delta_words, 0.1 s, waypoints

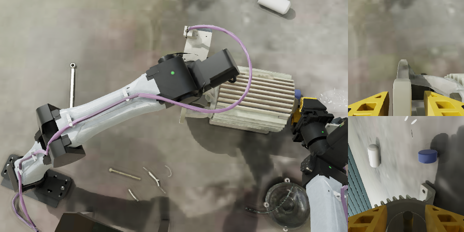R 351 762 162, -1 57 82, -10 82 -56, 34. L 50 685 263, 11 78 62, 99 -1 -16, 30. Camera 861, 0 98 18, 100 0 0

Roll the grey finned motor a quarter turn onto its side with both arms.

R down 1 tipaway 0 close 34 L left 3 down 5 near 3 tipnear 1 tipleft 1 close 30
